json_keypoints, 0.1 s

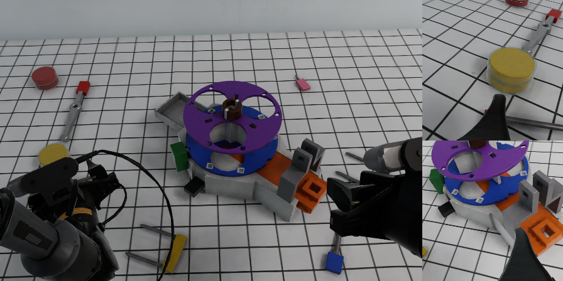R 262 -111 196, 77 35 -54, 30 -94 -18, 42. L 376 294 59, 85 39 -34, 45 -89 8, 70. Camera 17 48 581, 64 1 -77, -1 -100 -2
{"right": {"points": [169.6, -152.5, 260.1, 252.6, -81.7, 201.2, 271.1, -140.2, 190.0]}, "left": {"points": [273.8, 246.8, 100.3, 396.1, 254.2, 62.7, 356.0, 334.1, 55.1]}}

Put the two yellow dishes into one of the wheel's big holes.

{"right": {"points": [168.1, -153.1, 259.1, 250.3, -80.9, 200.9, 269.2, -139.1, 188.7]}, "left": {"points": [290.8, 255.5, 91.0, 410.5, 270.3, 47.3, 365.5, 349.0, 44.9]}}
